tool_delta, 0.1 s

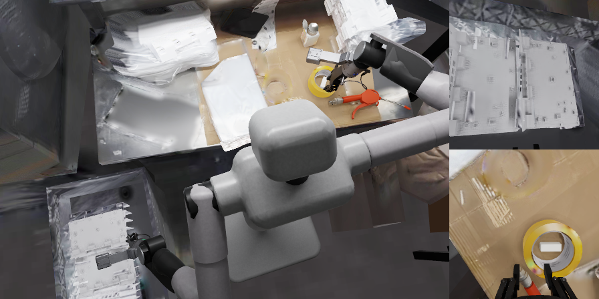R 365 1245 551, -18 98 8, 34 -2 94, 33. L -355 1470 0, -47 88 7, -25 -21 95, 21. Camera 1357, 0 97 24, 100 0 0

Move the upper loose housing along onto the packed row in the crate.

done
